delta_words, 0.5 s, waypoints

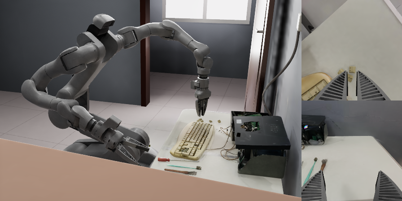R -39 699 1220, 85 43 -30, -34 0 -94, 119. L 317 784 1900, 0 100 0, 83 0 55, 19. Base. Camera 831, 0 34 94, 100 0 0

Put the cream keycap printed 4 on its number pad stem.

R down 1 tipaway 0 L left 2 down 10 away 1 tipnear 1 cw 1 close 19 B500500500
